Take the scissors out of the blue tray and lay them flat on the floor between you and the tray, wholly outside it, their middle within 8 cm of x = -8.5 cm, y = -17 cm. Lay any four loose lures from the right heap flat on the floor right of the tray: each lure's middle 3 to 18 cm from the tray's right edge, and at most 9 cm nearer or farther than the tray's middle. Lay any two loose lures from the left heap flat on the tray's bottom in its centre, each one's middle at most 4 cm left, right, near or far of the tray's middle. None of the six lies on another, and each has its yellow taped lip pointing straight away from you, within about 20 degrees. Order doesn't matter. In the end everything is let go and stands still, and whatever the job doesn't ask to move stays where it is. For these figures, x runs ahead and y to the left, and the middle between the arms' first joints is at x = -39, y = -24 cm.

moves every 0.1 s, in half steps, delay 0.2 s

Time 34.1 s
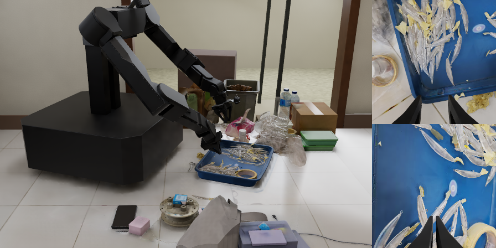C520 R541704700550584523586456475003e477616644 L552679738531594486443506418028e503609808

R508496480
R508496480
R506496481
R507496483
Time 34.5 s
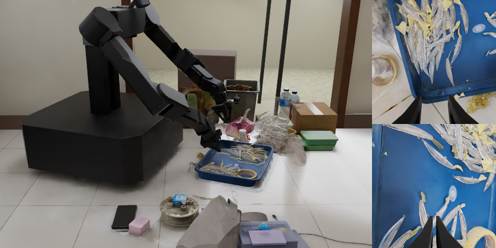C520 R541703702550583524586456474003e478615643 L552679738531594486443506418028e503609808

R505496493
R504496500
hold
hold
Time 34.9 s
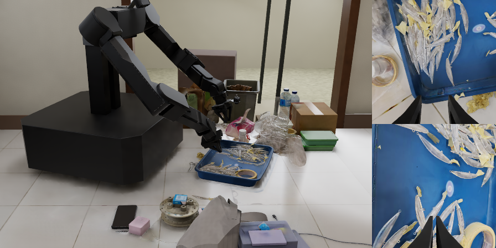C520 R542703699550583524586456474003e477615642 L552679738531594486443506418028e503609808

R501500502502500499519
R501500502502500499519
R500500500500500500510
hold
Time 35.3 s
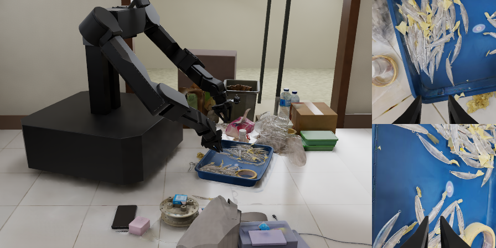C520 R542703699550583524586456474021e477615642 L552679738531594486443506418028e503609808

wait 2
R494506501502510508500
R488510504504520516500
R476520514508532525500
R461534524511542535500
